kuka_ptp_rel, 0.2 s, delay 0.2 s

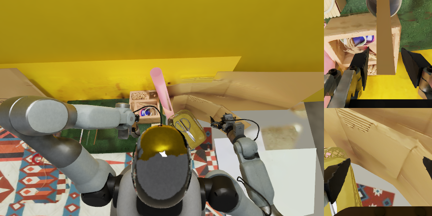R joints -101 43 56 126 47 -35 -6, 416 -335 148, 77 21 -60, 27 -96 1, 92. L joints 84 72 -49 -137 1 0 25, 354 161 220, 35 -1 -94, 5 100 1, 42. Camera -2 6 1232, 38 0 -92, 3 -100 2

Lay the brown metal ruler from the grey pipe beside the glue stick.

L: PTP_REL {A1 1.03, A2 -0.06, A3 -0.02, A4 0.29, A5 0.47, A6 0.54, A7 0.10}
L: GRIP(41.5)
